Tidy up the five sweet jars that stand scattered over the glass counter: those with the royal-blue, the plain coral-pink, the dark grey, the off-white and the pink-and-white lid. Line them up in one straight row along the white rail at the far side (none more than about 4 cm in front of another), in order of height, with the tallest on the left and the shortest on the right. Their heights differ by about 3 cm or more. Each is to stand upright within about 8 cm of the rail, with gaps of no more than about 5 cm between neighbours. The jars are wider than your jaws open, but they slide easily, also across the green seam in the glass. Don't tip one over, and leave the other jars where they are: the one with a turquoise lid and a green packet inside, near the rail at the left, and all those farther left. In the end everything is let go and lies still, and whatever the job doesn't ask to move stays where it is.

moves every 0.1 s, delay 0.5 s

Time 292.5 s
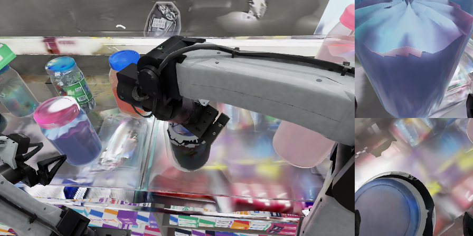C547 R511585336535575556578510439097 L406613333541536584589503455098

R463525484494495501500
R469527489494497500500
R473529493494498500500
R474533494493498499500
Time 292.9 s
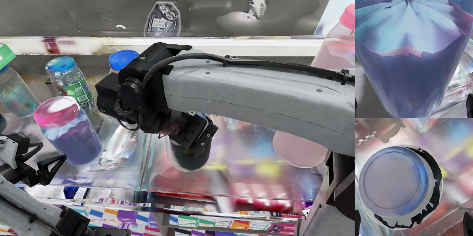C547 R502587329528578556582512443097 L406613333541536584589503455098

R475531493493497499500
R477527494494497499500
R479520495496497499500
R480519496497497500500
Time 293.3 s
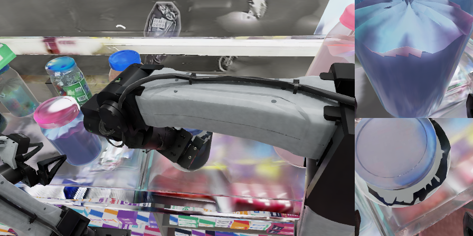C547 R496595325529581551583505445097 L406613333541536584589503455098

R481517498498497500500
R481517498498497500500
R483518498498497499500
R483519498497497500500
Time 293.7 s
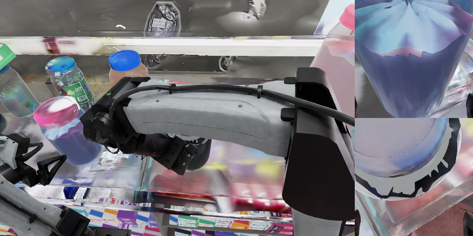C547 R494602324531583545583499444097 L406613333541536584589503455098

R484519499497498500500
R485518498497497499500
R485516498498497499500
R486513499499497499500
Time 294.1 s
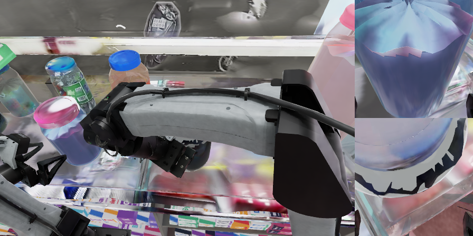C547 R493605324532584543583497444097 L406613333541536584589503455098

R486512499499497500500
R486511499499497500500
R486511499499497500500
R489508499499497500500
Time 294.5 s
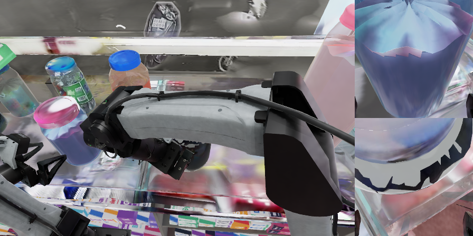C547 R492607323533585542583496444097 L406613333541536584589503455098

R491503499
R494499499
R496499499
hold
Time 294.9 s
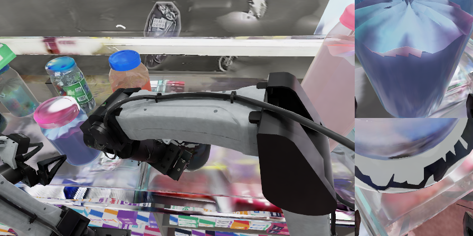C547 R491609323533585541583495444097 L406613333541536584589503455098

hold
hold
hold
R503501505
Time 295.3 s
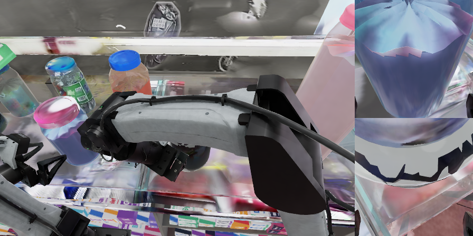C547 R489611323532585541584495445097 L406613333541536584589503455098

R507502510
R514504517
R522505522
R529504524500502496500
R530500523500501497500
R529496522
